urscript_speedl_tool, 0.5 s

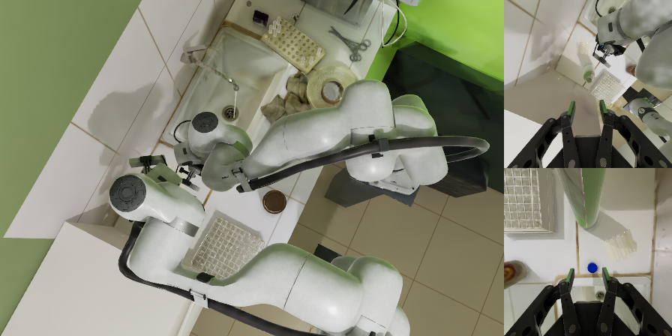R -162 1429 226, -12 96 -26, -90 1 44, 63. L -231 1115 86, -3 100 -1, 99 3 16, 56. Camera 1526, 0 99 17, 100 0 0

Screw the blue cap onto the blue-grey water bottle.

speedl(in_tool([-0.031, 0.001, 0.077, 0.00, -0.28, 0.00]), a=5) # right
rq_move(79) # right
speedl(in_tool([0.001, 0.001, 0.000, -0.01, 0.00, 0.00]), a=5) # left
rq_move(97) # left
